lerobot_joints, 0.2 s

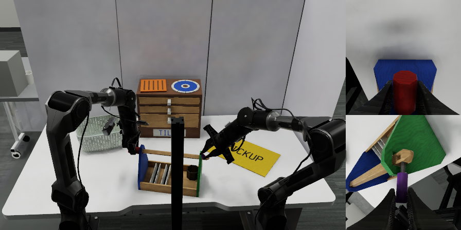R joints 32 62 -33 32 40 58, 170 -115 182, 23 55 -80, -67 -51 -54, 13. L joints -31 93 -65 -5 62 -102, 259 140 142, -1 -9 -100, 98 -21 0, 25. Camera -657 28 870, 84 -3 -54, -4 -100 0
{"right_j1.pos": 31.8, "right_j2.pos": 62.0, "right_j3.pos": -33.2, "right_j4.pos": 31.8, "right_j5.pos": 40.1, "right_j6.pos": 58.1, "right_grip.pos": 13, "left_j1.pos": -30.8, "left_j2.pos": 93.4, "left_j3.pos": -64.7, "left_j4.pos": -5.0, "left_j5.pos": 62.1, "left_j6.pos": -101.7, "left_grip.pos": 25}

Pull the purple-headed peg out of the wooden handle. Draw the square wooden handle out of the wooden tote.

{"right_j1.pos": 34.0, "right_j2.pos": 59.7, "right_j3.pos": -34.8, "right_j4.pos": 28.7, "right_j5.pos": 42.9, "right_j6.pos": 62.4, "right_grip.pos": 0, "left_j1.pos": -30.8, "left_j2.pos": 93.4, "left_j3.pos": -64.7, "left_j4.pos": -5.0, "left_j5.pos": 62.1, "left_j6.pos": -101.8, "left_grip.pos": 0}
